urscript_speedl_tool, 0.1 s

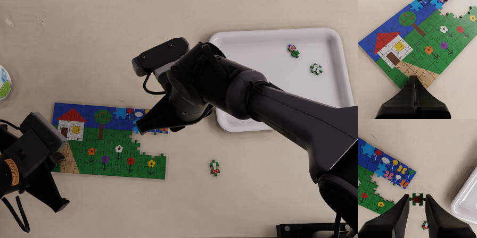R 78 780 229, 0 100 1, 88 -1 47, 23. L -129 821 159, 41 85 33, 66 -3 -75, 0. Camera 836, 9 96 28, 100 -9 0

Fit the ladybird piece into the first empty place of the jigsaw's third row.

speedl(in_tool([0.007, -0.085, 0.001, -0.01, -0.04, 0.25]), a=5) # right
rq_move(213) # right
speedl(in_tool([0.000, 0.000, 0.000, 0.00, 0.00, 0.00]), a=5) # left
rq_move(255) # left
